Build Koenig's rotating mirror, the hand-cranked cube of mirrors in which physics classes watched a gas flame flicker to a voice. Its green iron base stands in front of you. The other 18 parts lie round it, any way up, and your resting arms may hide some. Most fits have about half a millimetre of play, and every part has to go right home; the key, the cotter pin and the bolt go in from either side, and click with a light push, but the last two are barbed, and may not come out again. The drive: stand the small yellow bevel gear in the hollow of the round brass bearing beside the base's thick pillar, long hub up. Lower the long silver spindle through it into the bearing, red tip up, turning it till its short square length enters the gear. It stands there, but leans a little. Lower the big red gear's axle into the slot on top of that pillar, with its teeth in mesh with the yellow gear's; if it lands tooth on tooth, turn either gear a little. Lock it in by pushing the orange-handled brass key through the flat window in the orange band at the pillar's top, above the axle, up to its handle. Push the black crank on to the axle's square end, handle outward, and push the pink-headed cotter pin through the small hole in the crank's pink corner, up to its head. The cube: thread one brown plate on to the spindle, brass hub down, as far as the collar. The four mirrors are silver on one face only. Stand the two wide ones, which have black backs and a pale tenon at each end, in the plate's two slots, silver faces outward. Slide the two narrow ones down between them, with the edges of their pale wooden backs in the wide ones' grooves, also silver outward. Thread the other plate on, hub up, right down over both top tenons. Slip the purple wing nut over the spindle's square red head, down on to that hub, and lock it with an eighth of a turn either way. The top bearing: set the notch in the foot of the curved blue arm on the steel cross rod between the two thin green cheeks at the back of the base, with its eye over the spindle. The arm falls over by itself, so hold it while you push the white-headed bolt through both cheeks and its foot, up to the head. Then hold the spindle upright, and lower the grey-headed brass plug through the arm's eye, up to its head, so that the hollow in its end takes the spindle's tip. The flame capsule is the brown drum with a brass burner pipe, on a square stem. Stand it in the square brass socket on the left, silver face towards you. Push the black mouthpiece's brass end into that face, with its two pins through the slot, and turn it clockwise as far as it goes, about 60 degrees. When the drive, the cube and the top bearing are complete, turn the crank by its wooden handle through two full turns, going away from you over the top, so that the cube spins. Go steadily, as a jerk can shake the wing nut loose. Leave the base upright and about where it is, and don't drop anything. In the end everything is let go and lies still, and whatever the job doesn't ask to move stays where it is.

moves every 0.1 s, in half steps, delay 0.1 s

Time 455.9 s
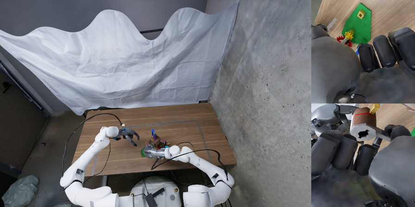C548 R474777383474534590597510524008e595748311 L450773391534581452506549587077e372727309

R444528523513490497494
R458528524509492498494
R471530521506496498494
R475520517506496498494
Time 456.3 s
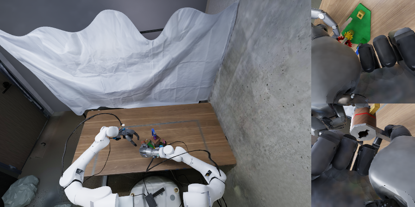C548 R465783388470527592595505529008e588752316 L450773391534581452506549587077e372726309

R484520508
R492520506
R495520504
R495518504
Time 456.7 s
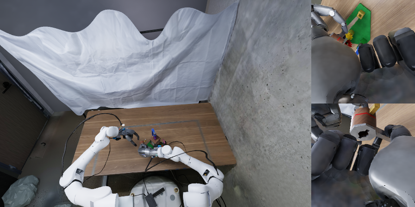C548 R462786390469525592595504531008e585753317 L450773391534581452506549587077e372726309

R496518501
R497512500
R499512498
R497514500
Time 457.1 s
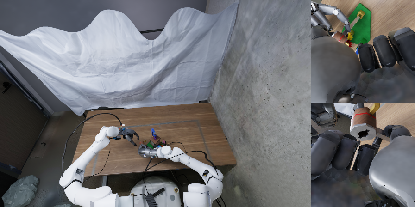C548 R462789390469525592595504531008e585754317 L450773391534581452506549587077e372726309

R499514498
R499508498e504494505 Le497490503
Re504494505 Le497490503
hold
